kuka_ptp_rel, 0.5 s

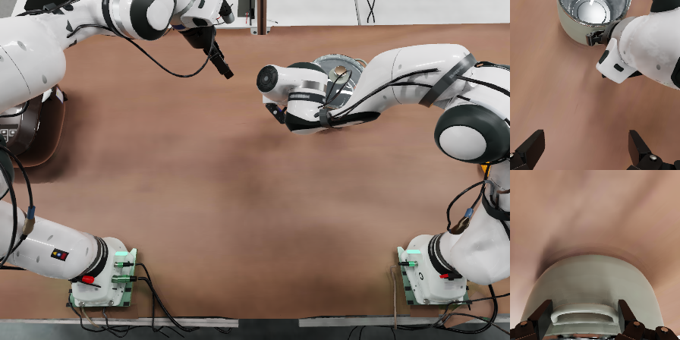R joints 29 34 21 -100 -50 114 -51, 526 -159 117, 32 -44 -84, 80 60 -1, 74. L joints -19 2 -17 -107 -18 121 39, 484 114 373, 1 -35 -94, -91 -38 13, 90. Camera -96 20 1060, 36 2 -93, 0 -100 -2

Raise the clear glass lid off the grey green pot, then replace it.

R: PTP_REL {A1 0.31, A2 -4.46, A3 1.34, A4 -7.39, A5 -1.64, A6 3.78, A7 0.27}
R: GRIP(32.6)
L: PTP_REL {A1 -1.16, A2 3.20, A3 -1.61, A4 1.79, A5 -1.47, A6 2.32, A7 5.50}
